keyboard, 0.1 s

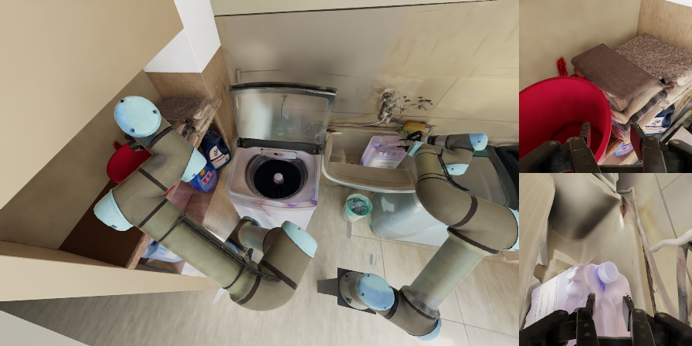R 754 894 715, -43 67 61, 20 -59 78, 35. L -409 432 430, -49 71 50, 77 8 64, 49. Camera 1073, -9 84 53, 99 10 0

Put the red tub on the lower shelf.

R> a7 r23 s11 k2 e1 j3 z7 L> a2 x2
